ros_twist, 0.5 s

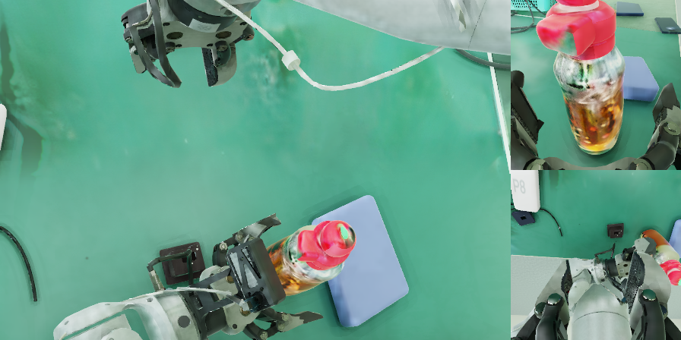R 407 58 304, 0 -2 -100, 9 -100 2, 56. L 240 -125 109, 35 -94 -1, -94 -35 0, 111. Camera 154 201 852, 25 -35 -90, -10 -94 33

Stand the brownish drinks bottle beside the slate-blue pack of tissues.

right_twist: {linear: {x: 0.000, y: 0.000, z: 0.000}, angular: {x: 0.00, y: 0.00, z: 0.00}}
right_gripper: {position: 0.056}
left_twist: {linear: {x: -0.036, y: 0.101, z: 0.066}, angular: {x: 0.00, y: 0.00, z: 0.00}}
left_gripper: {position: 0.112}
